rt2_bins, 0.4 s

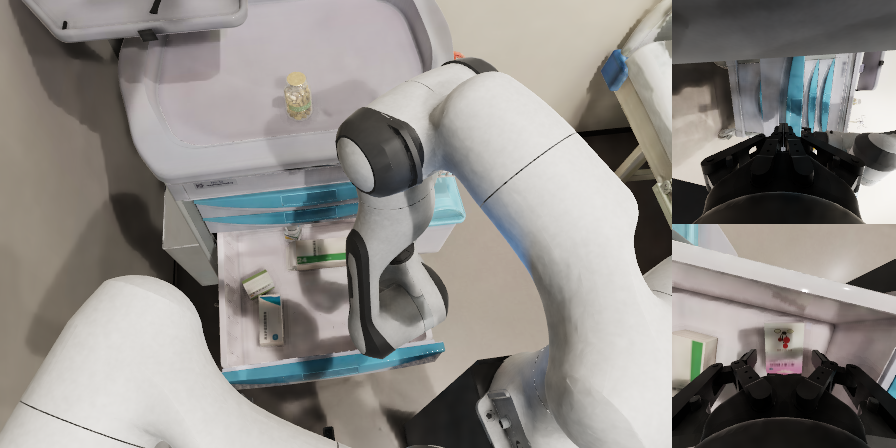R 272 -90 -325, 0 -1 -100, -98 -21 0, 85. L 15 60 -301, 98 0 -19, 19 0 98, 1. Camera -70 58 769, 46 -6 -88, -13 -99 0

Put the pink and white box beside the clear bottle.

0 128 128 110 128 128 128 0 128 128 128 128 128 128 255
